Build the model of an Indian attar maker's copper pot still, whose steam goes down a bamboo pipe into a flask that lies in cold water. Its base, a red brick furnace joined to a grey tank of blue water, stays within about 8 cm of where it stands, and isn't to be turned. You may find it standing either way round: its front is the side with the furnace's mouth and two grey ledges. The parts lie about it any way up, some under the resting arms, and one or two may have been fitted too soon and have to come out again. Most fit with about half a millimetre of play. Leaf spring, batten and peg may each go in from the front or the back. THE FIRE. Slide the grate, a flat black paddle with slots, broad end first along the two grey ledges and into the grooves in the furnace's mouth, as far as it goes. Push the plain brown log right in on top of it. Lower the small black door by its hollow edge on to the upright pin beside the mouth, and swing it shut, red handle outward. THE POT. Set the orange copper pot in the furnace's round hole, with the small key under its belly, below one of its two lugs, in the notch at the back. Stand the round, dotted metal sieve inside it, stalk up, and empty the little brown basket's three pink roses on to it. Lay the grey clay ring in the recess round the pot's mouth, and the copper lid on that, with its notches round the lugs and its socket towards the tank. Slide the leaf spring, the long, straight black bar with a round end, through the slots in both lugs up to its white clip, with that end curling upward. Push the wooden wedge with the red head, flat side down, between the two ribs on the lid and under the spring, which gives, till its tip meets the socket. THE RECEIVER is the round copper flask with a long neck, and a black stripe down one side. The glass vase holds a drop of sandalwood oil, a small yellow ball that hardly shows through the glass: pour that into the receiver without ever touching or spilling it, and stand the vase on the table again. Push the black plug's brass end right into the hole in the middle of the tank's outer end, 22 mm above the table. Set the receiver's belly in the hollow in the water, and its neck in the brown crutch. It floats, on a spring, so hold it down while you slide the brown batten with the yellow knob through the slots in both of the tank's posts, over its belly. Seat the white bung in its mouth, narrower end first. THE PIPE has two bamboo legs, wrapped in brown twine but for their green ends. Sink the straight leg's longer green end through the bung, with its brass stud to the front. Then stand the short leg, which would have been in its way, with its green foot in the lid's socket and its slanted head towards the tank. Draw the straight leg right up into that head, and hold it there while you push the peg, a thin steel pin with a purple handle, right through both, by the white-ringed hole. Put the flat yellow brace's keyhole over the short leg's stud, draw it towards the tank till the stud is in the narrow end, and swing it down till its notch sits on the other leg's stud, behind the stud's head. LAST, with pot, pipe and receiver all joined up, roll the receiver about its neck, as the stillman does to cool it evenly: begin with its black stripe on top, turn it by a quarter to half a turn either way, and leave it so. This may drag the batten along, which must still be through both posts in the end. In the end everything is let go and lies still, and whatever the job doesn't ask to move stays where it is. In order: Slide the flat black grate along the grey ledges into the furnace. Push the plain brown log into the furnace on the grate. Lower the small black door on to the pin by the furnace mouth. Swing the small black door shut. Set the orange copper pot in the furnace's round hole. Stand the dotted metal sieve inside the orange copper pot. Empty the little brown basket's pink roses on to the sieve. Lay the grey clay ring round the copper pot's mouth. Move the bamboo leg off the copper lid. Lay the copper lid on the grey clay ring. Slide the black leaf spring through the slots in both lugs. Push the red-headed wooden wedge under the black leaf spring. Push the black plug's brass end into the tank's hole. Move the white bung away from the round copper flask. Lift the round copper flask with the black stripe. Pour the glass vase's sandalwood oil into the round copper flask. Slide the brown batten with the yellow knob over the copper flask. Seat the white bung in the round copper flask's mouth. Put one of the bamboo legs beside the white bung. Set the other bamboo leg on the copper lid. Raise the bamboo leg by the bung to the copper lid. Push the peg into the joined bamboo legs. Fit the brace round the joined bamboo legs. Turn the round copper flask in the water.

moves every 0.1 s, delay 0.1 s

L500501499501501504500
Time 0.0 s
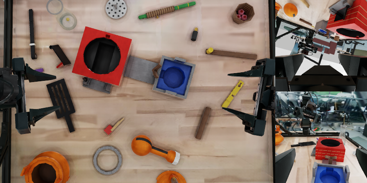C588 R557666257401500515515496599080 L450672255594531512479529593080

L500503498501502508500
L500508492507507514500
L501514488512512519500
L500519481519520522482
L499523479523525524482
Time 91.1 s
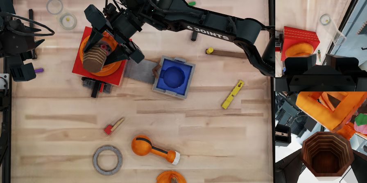C588 R474673277428525435564559452057 L440669292549578539480466592020

R500505504484498490490
R500503503487498493490
R500503502492499496490
R500501501495499497490
hold
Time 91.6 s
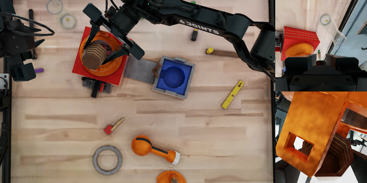C588 R473674279433519428573537442057 L440669292549578539480466592020

hold
hold
hold
hold
hold
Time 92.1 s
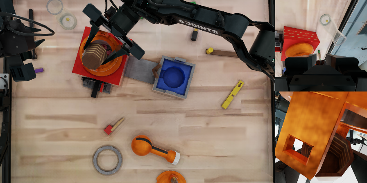C588 R474674279434518427573536442057 L440669292549578539480466592020

hold
hold
hold
hold
hold
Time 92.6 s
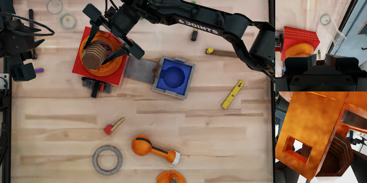C588 R474675279434518427573536442057 L440669292549578539480466592020

hold
hold
hold
hold
hold
hold
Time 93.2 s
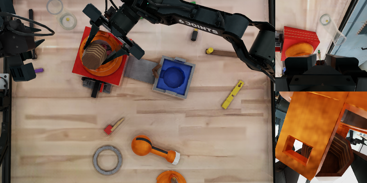C588 R474675279434518427573536442057 L440669292549578539480466592020

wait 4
R503497504500502500490
R505493506
R513485513502508495490
R520478519503513491490
R531481523506520483490
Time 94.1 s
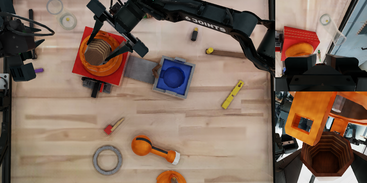C588 R477670282430522432571533437057 L440669292549578539480466592020

R539489523507524478490
R550500520510525473490
R557510517512523470490
R561516513514520469490
R561519512515517470490
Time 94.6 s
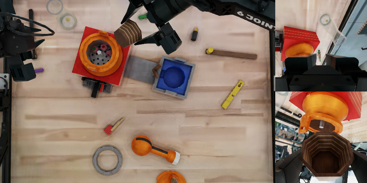C588 R500668292429563469553520418057 L440669292549578539480466592020

R561522511515514470490
R562523511516512469490
R562522513517509469490
R562522514517507468490
R562520516517504468490
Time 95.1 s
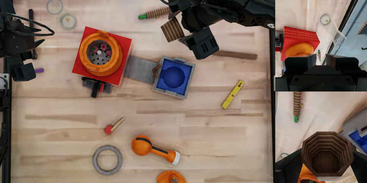C588 R533679299474596507546519413057 L440669292549578539480466592020

R561519518517504467490
R559519520518502466490
R558520522518501465490
R558521522517500465490
R557521523516499465490
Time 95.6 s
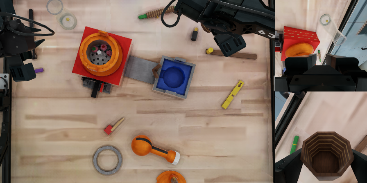C588 R560687308524591534554517417057 L440669292549578539480466592020

R552522520514497467490
R547522518513497469490
R536522512510497475490
R527520508508497481490
R517517504504497488490
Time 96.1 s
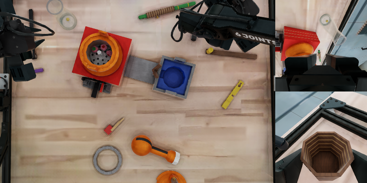C588 R582698317561558554563505423057 L440669292549578539480466592020

R510516502502498493490
R505511501501499497490
R502507500
R501503500
hold
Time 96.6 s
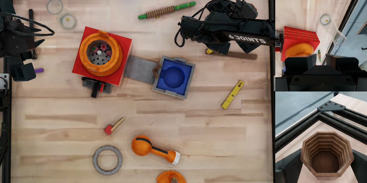C588 R586704318564551557565503424057 L440669292549578539480466592020

hold
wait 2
R500504500
R500508500
R500511500
R500512500
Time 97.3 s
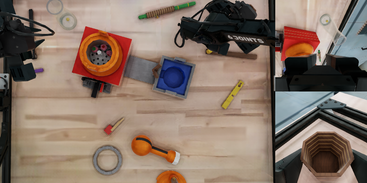C588 R586706318564551557565503424057 L440669292549578539480466592020

R500509500
R500506501
R500502501
hold
hold
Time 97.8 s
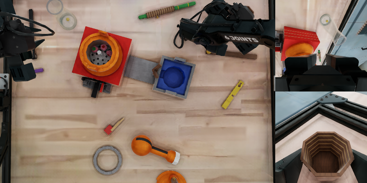C588 R586710318564551557565502424057 L440669292549578539480466592020

hold
R500500500500500500515
R500501500500500500515
R500500500500500500513
hold
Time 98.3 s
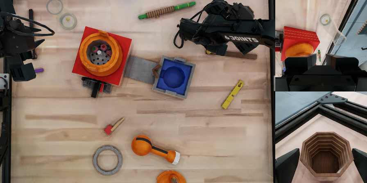C588 R586710318564551557565503424070 L440669292549578539480466592020

hold
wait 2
R496497496
R492494493
R488492491
R487491490
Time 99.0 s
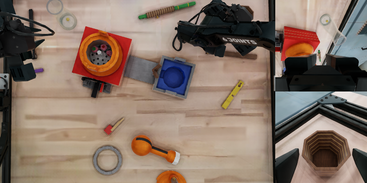C588 R584708317564551557566502425070 L440669292549578539480466592020

R491494492
R495495495
R498498498
hold
hold
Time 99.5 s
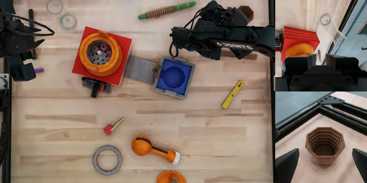C588 R581705314564551557566502425070 L440669292549578539480466592020

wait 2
L504502495499502501500
L507504491498504501500
L516508479496510503500
L522512470495514504500
L529516456494518506500
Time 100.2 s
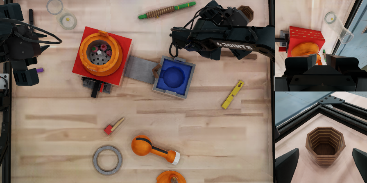C588 R581705314564551557566502425070 L445671286550580532489469594020

L531519448493521507500
L531519443493521509505
L530519442494520510505
L530519440495520510506
L529519441496518510500
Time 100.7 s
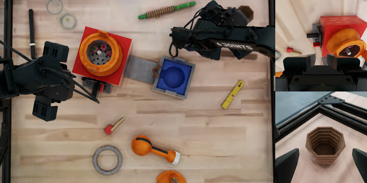C588 R581705314564551557566502425070 L460680260544589506526481595025

L528518440497517511500
L528518439498515511500
L526519443498513510500
L524520446499511509500
L518519457500508508500
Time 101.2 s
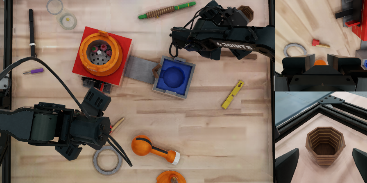C588 R581705314564551557566502425070 L475690231527596492553492585027

L513518465500506507500
L509515477500504505500
L506512482500503503500
L504508490
L502505494
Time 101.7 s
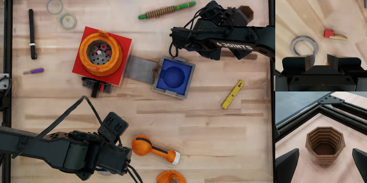C588 R581706314564551557566502425070 L481698218518598490560497580027

L502502498
hold
hold
hold
L501504496501501501500
L503507492501502502500
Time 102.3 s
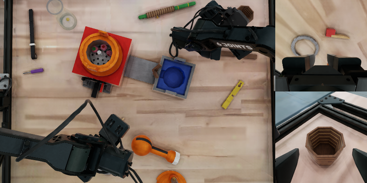C588 R581706314564551557566502425070 L481699216517598490560498580027

L506517487500502502500
L507526484500502502500
L505529488
L504527494
L503521498
